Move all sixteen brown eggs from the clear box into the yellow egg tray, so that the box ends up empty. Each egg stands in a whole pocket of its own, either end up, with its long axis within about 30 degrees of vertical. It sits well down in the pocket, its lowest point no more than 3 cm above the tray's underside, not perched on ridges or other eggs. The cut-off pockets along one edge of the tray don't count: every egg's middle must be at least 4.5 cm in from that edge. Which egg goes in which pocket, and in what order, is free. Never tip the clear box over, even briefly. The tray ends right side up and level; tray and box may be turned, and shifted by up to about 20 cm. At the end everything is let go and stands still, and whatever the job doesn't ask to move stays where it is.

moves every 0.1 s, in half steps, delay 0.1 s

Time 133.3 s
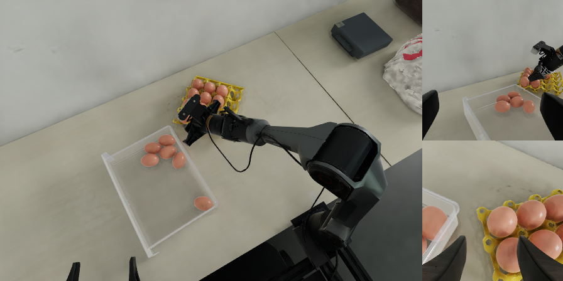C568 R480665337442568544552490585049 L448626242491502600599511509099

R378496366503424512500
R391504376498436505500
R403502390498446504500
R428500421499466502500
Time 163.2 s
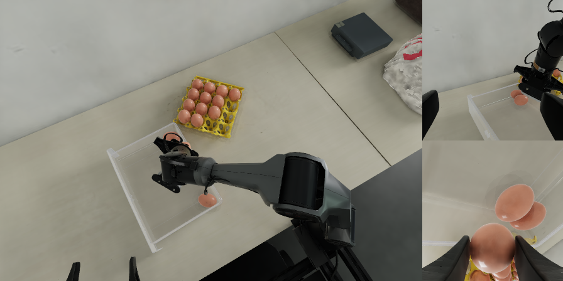C568 R480667317493588547420467550042 L448626242491502600599511509099

R525428531437552592500
R521430531444556595500
R525430542459566596500
R531428553471576594500
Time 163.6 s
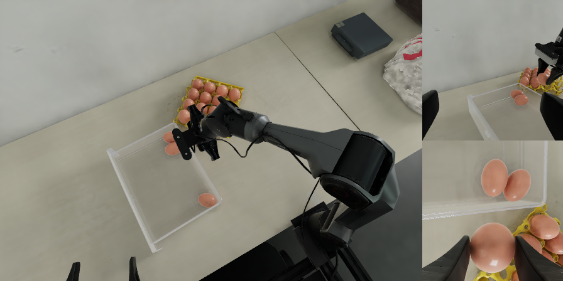C568 R489660323462591519464466587042 L448626242491502600599511509099

R543428565486590584500
R553428577496602573500
R565436584499610561500
R574442588496614553500
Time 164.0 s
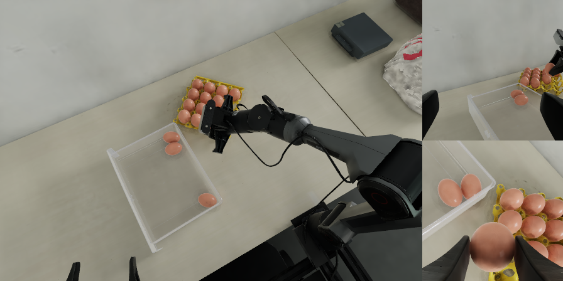C568 R498655331441572536529477593042 L448626242491502600599511509099

R587458594496614549500
R597470596495614546500
R586494583496590533500
R573516572497566516500
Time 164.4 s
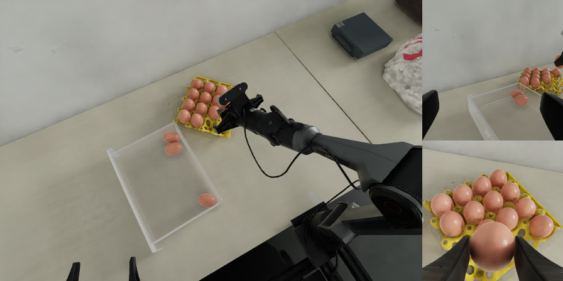C568 R512652345460564566583496555042 L448626242491502600599511509099

R543526546496536505500
R519522526498518499500
R500500515503506499500
R492486512506502501500
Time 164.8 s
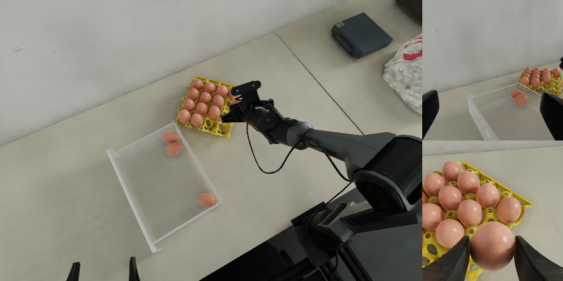C568 R521660351474567570594500535042 L448626242491502600599511509099

R491476511508500501500
R491474511508498501500
R489474510509498500500
R489474510509498500500
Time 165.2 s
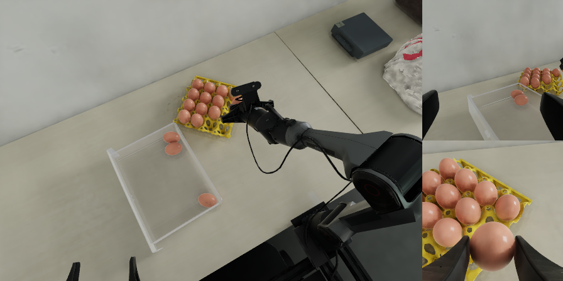C568 R521660351475567569594501534042 L448626242491502600599511509099

R491476511509498500500
R493482506506498501500
R495490502
R494492499
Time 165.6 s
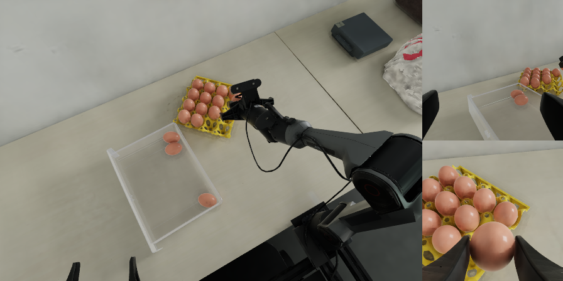C568 R521659353475565571594499533042 L448626242491502600599511509099

R496494500
R497494501
hold
hold
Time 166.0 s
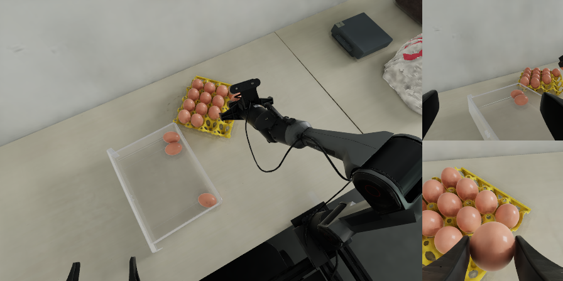C568 R520658353474565572594499534042 L448626242491502600599511509099

hold
hold
R496510509500502500500
R494518517500504500500
R488540536500520500500
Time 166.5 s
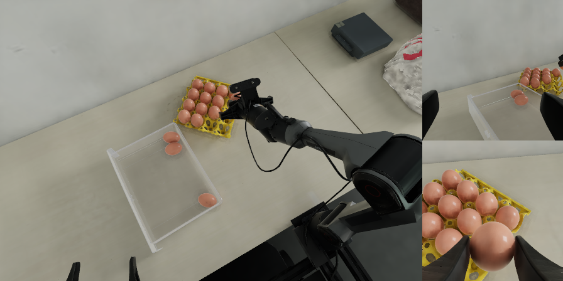C568 R520657354474564572594500534042 L448626242491502600599511509099

R484564550498534499500
R488576541497530501500
R497580525496522500500
R502564510496512500500
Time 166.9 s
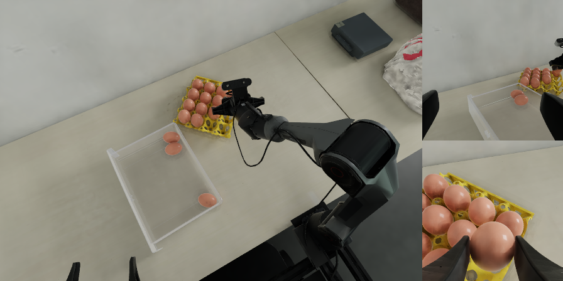C568 R517666361484564575598499521042 L448626242491502600599511509099

R501546503
R502526501
R500516500
R503512499
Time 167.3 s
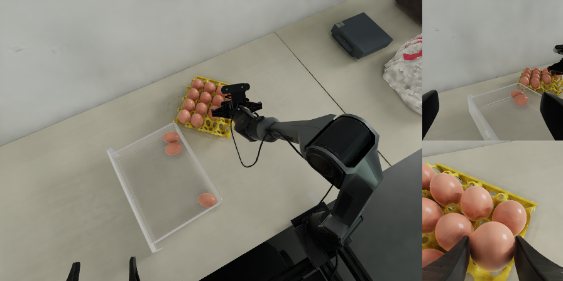C568 R517672362487564575598500517042 L448626242491502600599511509099

R503512499
R503512499
R503512499
R503510499
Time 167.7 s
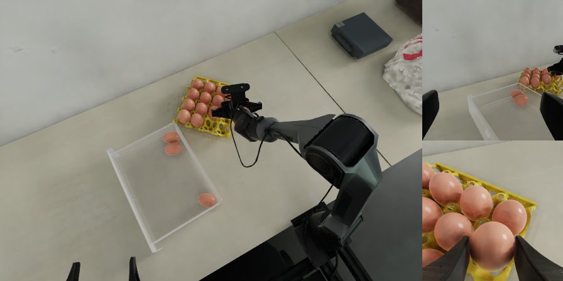C568 R517672362487564575599500517042 L448626242491502600599511509099

R503506499
hold
hold
hold
R501502498500500500514
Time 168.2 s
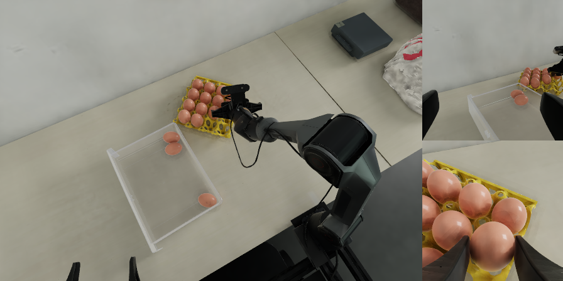C568 R517673362487565575599499517042 L448626242491502600599511509099

R501502498500500500507
hold
hold
hold
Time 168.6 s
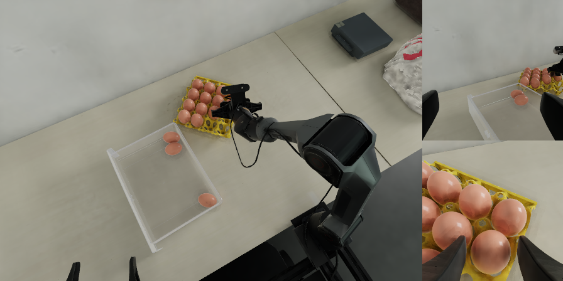C568 R517673362487564576599499517049 L448626242491502600599511509099

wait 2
R501486498502500501500
R500470500505500504500
R478446481504498521500
R457426465501496538500
R428440441476504568500
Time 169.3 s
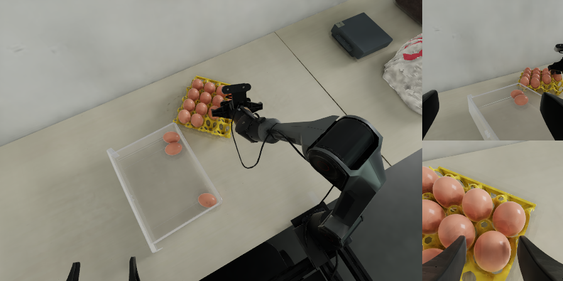C568 R516669360484563576598504517049 L448626242491502600599511509099

R409464424449512593500
R409486419424526600500
R414496419410534598500
R423492432413532581500
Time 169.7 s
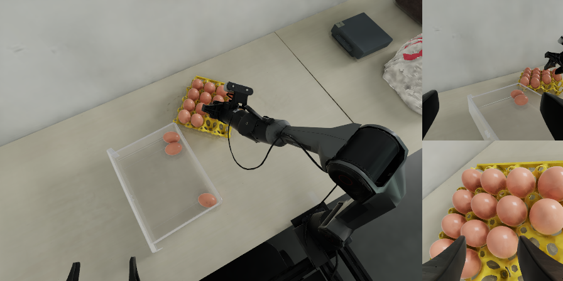C568 R503664349461568562586551499049 L448626242491502600599511509099

R439486451430530558500
R441484451422534552500
R441490447407544541500
R436496438395550534500
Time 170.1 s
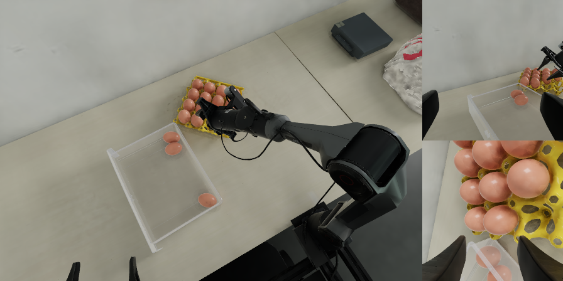C568 R491662339445573540559568457049 L448626242491502600599511509099

R436504432397554515500
R435506429406552499500
R432508423430540486500
R429510420447528481500
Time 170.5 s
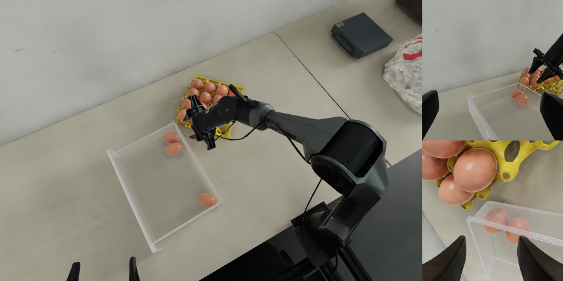C568 R480662330446583514534536413049 L448626242491502600599511509099

R444508435470514484500
R460504451484504491500
R481502474494500495500
R495498491
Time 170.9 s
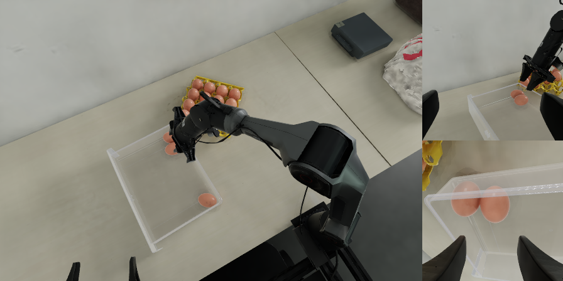C568 R470664320453588504528519406049 L448626242491502600599511509099

hold
R501496498
R501496498
R501496498
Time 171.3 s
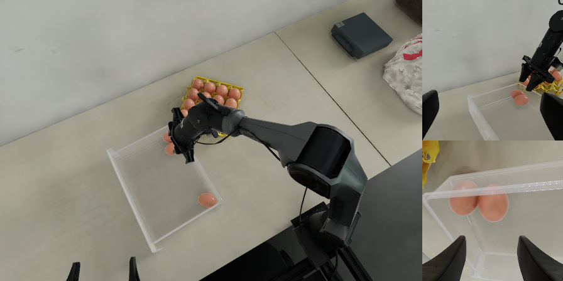C568 R470664319454589504529519406049 L448626242491502600599511509099

hold
hold
hold
hold
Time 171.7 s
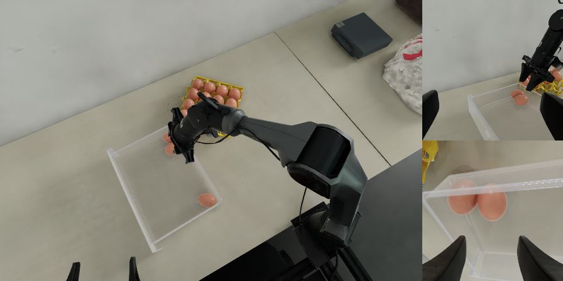C568 R470664319454589503529518406049 L448626242491502600599511509099

hold
R495514502
R489530504504498502500
R480556504512494503500
R473576507519492506500
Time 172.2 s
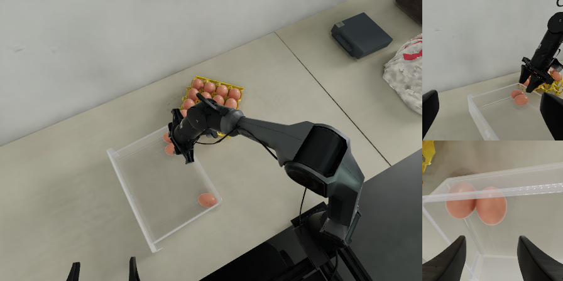C568 R470667320455589503529519406049 L448626242491502600599511509099

R479580504515494505500
R487574499509496504500
R495552498
R496534498
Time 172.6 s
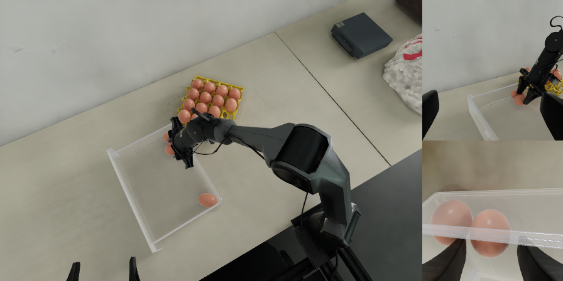C568 R467679320453588508532525408049 L448626242491502600599511509099

R497518501
R497510501
R497504501
hold
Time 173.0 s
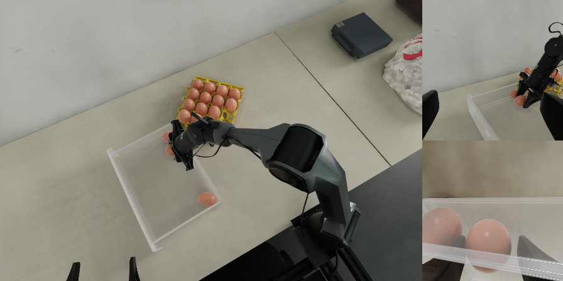C568 R467682320453588508532525409049 L448626242491502600599511509099

hold
R499502502502500501488
R499502502502500501488
R500502500500500500494
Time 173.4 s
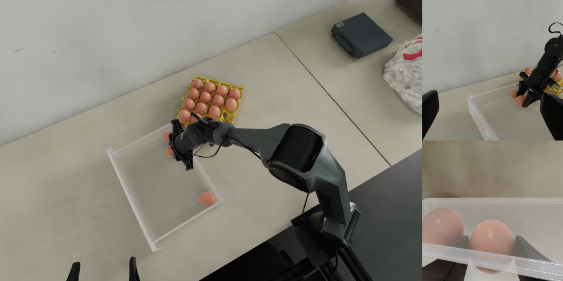C568 R467682320452588508532526409043 L448626242491502600599511509099

R501502498500500500495
R501502498500500500495
R501488498502500501505
R502474496503498503500
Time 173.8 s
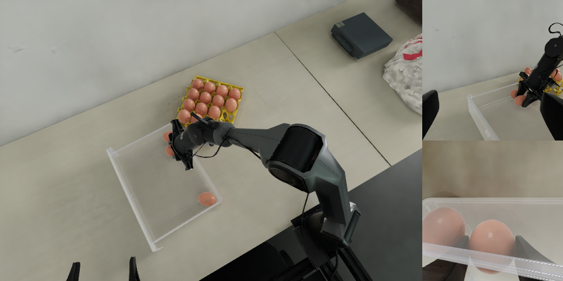C568 R467682320452587509531527409042 L448626242491502600599511509099

R513440501511496509500
R518404508521492516500
R546388525556478517500
R570388540586466513500
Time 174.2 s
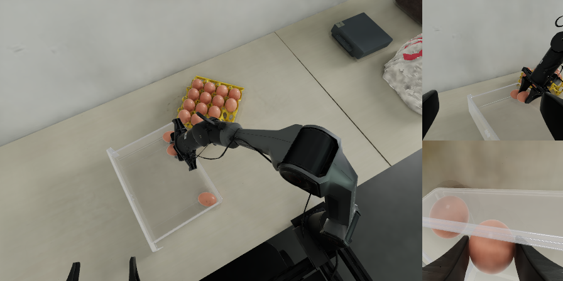C568 R470675319449585513534534413042 L448626242491502600599511509099

R585408549606458498500
R574428549605458490500
R553446539583470487500
R555450538587472471500
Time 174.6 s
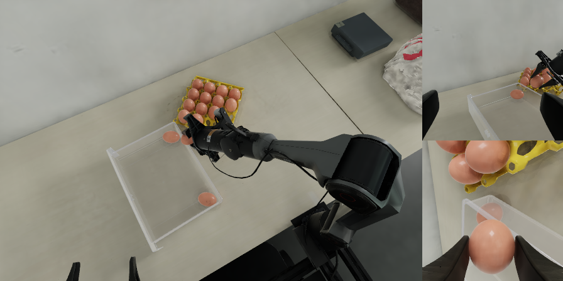C568 R482663325442571539551570450042 L448626242491502600599511509099

R569450542599476461500
R581452543608476441500
R582452541608478430500
R584458542598486415500
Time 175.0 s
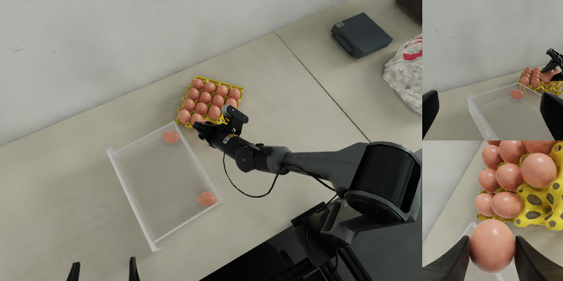C568 R495659331449558564574568497042 L448626242491502600599511509099

R589464542588494408500
R589484540565502413500
R590504538545508424500
R561520525524508447500
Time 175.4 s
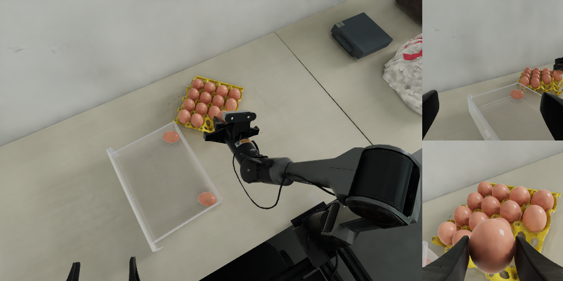C568 R510656337470544585595520523042 L448626242491502600599511509099

R535526516510506467500
R513514510504502486500
R506504507
R502496505
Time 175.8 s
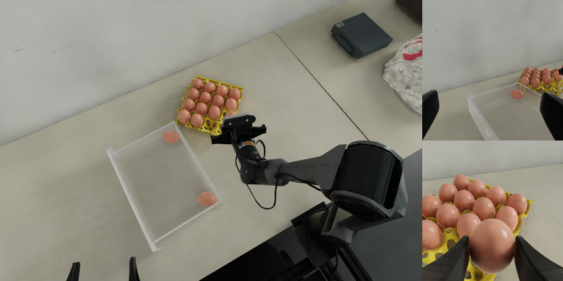C568 R515661339480544588598500522042 L448626242491502600599511509099

R502494505
R499494506
R499492506
R499494506
R498494504
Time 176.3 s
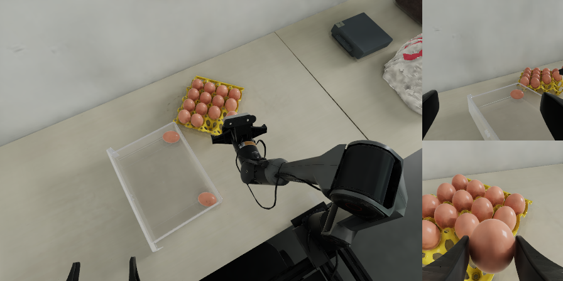C568 R516661339481544588598499522042 L448626242491502600599511509099

R497496501
hold
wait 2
R495504511
R494510524500502500500
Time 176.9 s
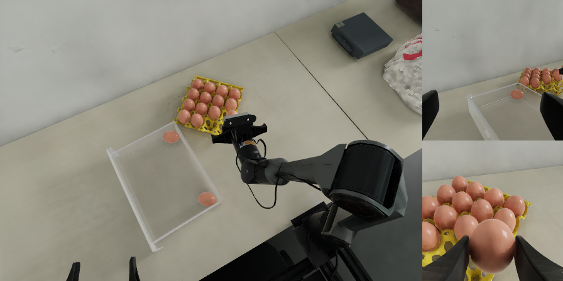C568 R516660340481543588598499522042 L448626242491502600599511509099

R487524549502506501500
R483536567501510503500
R486548555501508503500
R491554535
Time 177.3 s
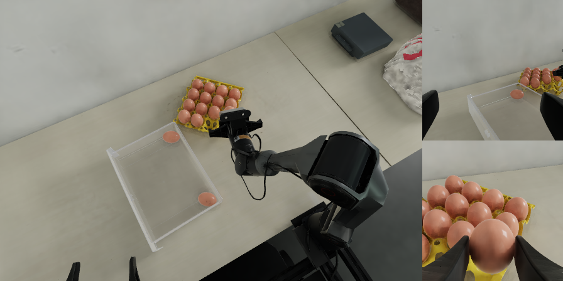C568 R514666347484543589598498519042 L448626242491502600599511509099

R495544515
R497530507
R498512505
R498500505
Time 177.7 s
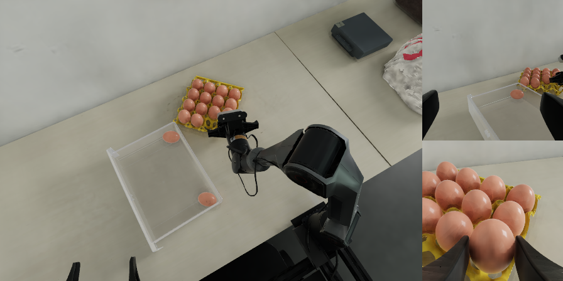C568 R514673350485543589598497518042 L448626242491502600599511509099

R498496504
R498496504
R498496504
R498498504
R501498503
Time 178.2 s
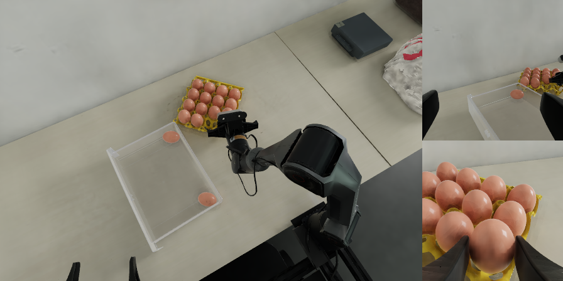C568 R513673350485542589598498518042 L448626242491502600599511509099

hold
hold
hold
hold
R500500500500500500514
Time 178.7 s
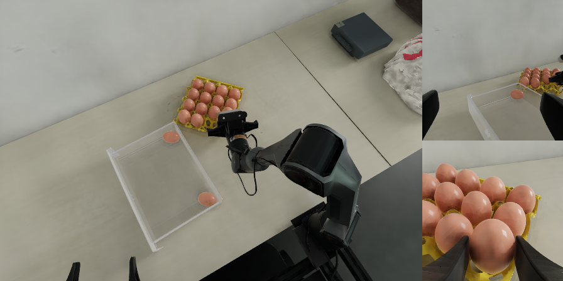C568 R513673350485542589598499517042 L448626242491502600599511509099

R500500500500500500506
hold
hold
hold
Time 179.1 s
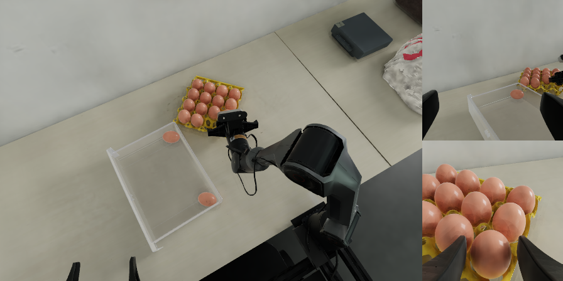C568 R513673350485542589598499517049 L448626242491502600599511509099

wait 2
L508506506494506495500
L514510513486514487500
L537524530471528467500
L555532544460540451500
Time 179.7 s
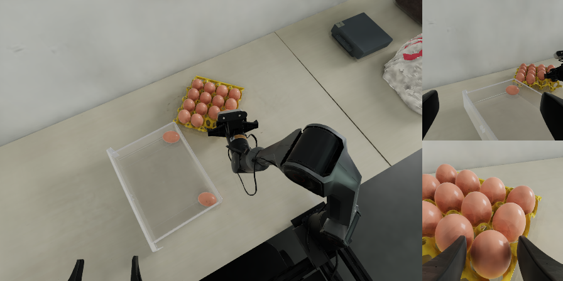C568 R513673350485542589598499517049 L449629243496508600600506504099

R500484500501500503500 L547516546468532448460
R500484500 L544510539474522455460
R500488500 L539520531473506468463
R501478498502500505500 L550544549449500453482
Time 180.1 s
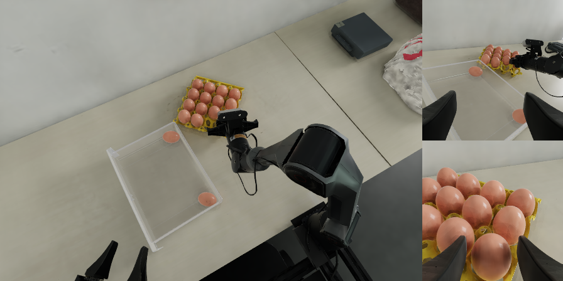C568 R513672351484541590599500517049 L458632249519525595597479486059

R524446506504500511500 L554564560429480448494
R524450504505500509500 L551548556442470458500
R542438510506498511500 L559546559435452464500
R581438521500488511500 L556548565426432473500
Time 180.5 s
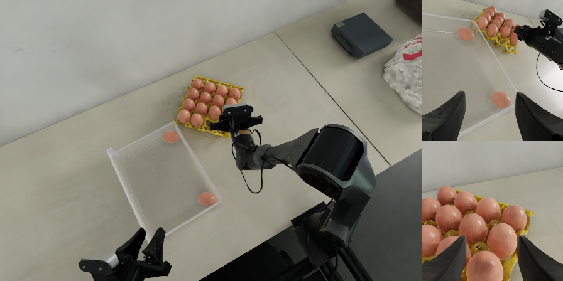C568 R516664352483537591599504517049 L468641258522551583589454505048

R621432533493478510500 L563554564411420478500
R643440538490476498500 L560558547402418473500
R644450536490474484500 L554556531398420467500
R629462530493484477500 L559550529402430456500
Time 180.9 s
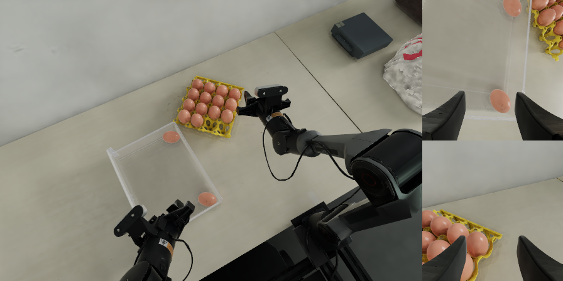C568 R536652360474538589596510525049 L477650269500585553565460564048

R617470527495496476500 L562548532404434446500
R585474521498504484500 L566548539419452446500
R559478516501506492500 L569548542433466450500
R530486507 L554536535458482468500
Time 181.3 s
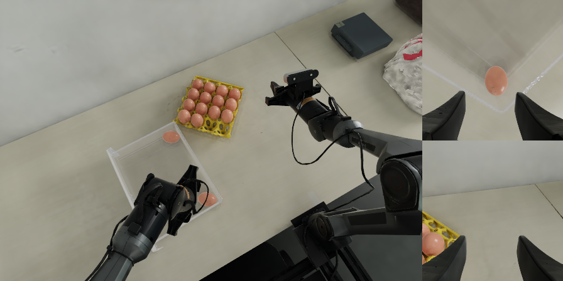C568 R555648365475542587596500527049 L488658277515599507527489596048

R512492503 L540526527477494483500
R504494502 L520512514492500494500
R502494501 L509504504
R502494501
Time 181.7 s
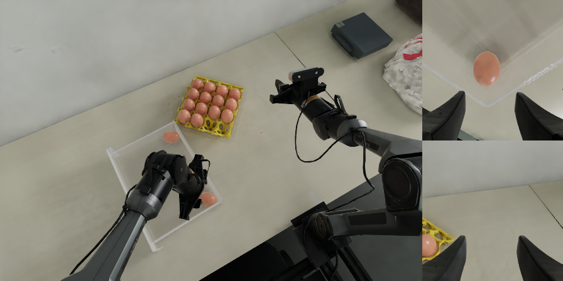C568 R557647365476542588597500526049 L493663281525597495520500598048

R503494499
R503494499
R500496500
hold
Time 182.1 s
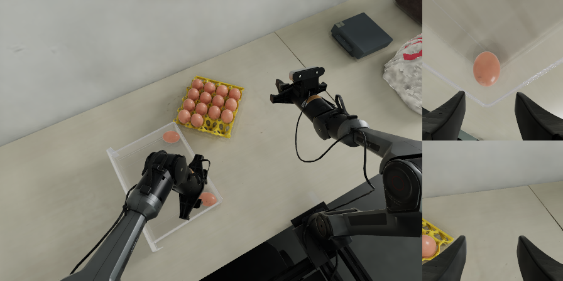C568 R557646365477542588597500526049 L493663281525597495521500598048

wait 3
L503512499
L504522500499498497500
L505550498
L507574494500494496500
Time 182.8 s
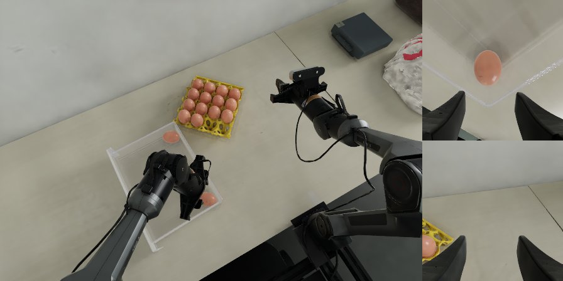C568 R557646365477542588597499526049 L494664281525597493521501598048

L506584496501494498500
L505584498
L504568500
L503558499
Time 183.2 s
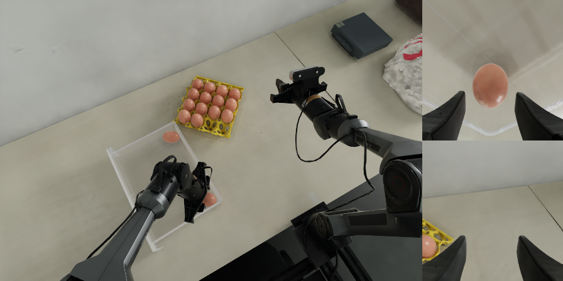C568 R557646365477542588597499526049 L495677280527596493519502598048

L501540498
L499530497
L499518497
L499512497
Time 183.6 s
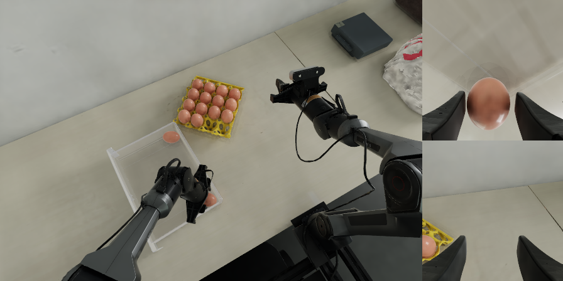C568 R557646365477542588597499526049 L496683280527596494519500598048

L497508497
L497508497
L498508495
L498508495
L498506495
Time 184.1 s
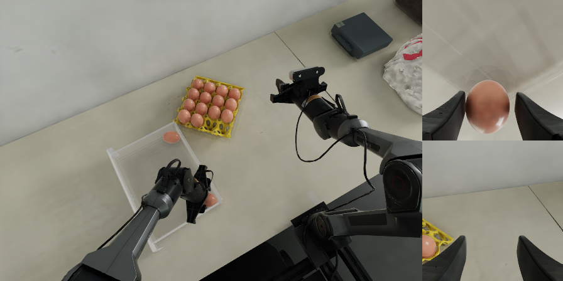C568 R557646365477542588597499526049 L496683280527596495519500598048

hold
hold
hold
hold
L500500500500500500489
